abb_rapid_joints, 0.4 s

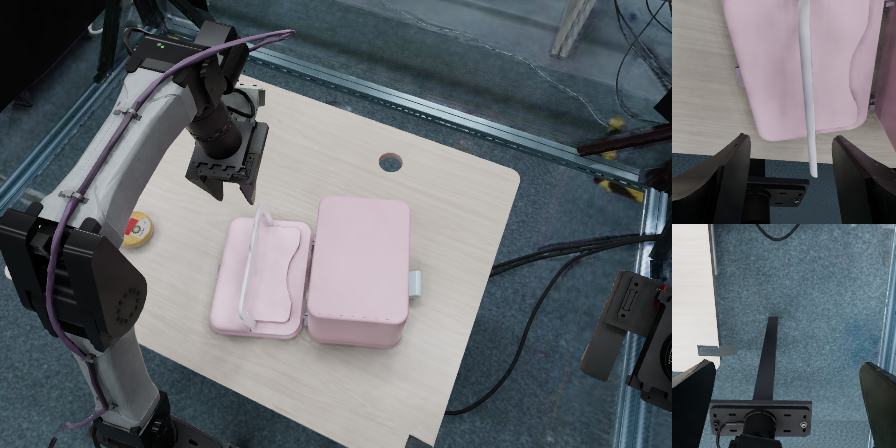R joints -11 86 111 -86 -5 -10, 282 -278 302, 48 0 -88, 1 -100 1, 87. L joints 7 111 111 -82 5 -6, 355 259 175, 14 -6 -99, 22 -97 10, 48. Camera 68 -39 801, 42 19 -88, 41 -91 0
T_ROB_R: MoveAbsJ [-11.0,86.4,110.8,-86.3,-5.1,-10.4], vmax, fine, tool0;
T_ROB_R: g_MoveTo 87.0;
T_ROB_L: MoveAbsJ [7.4,110.8,110.7,-82.2,4.6,-5.9], vmax, fine, tool0;
T_ROB_L: g_MoveTo 48.0;

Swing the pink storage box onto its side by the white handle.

T_ROB_L: MoveAbsJ [6.5,123.1,119.9,-84.6,5.0,-13.5], vmax, fine, tool0;
T_ROB_L: g_MoveTo 47.8;
